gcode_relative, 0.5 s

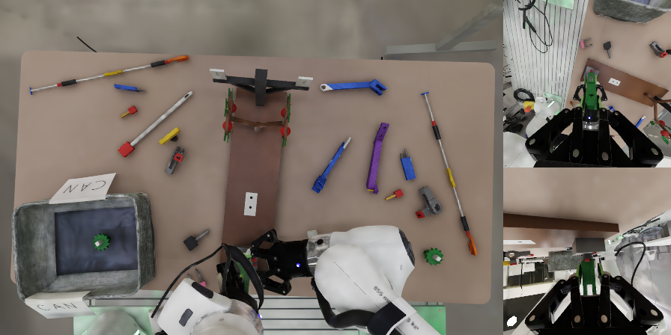R 252 22 83, -22 83 -50, -97 -26 1, 40. L 256 28 245, 0 -1 -100, 97 24 0, 27. Camera 455 -8 852, 2 2 -100, -1 -100 -2

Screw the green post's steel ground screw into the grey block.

T1 G91 G1 X0.5 Y-0.5 Z1.2 A0.3 B0.0 C0.0 S40.5
T2 G91 G1 X0.5 Y-0.4 Z0.1 A-0.1 B-0.1 C0.0 S0.4
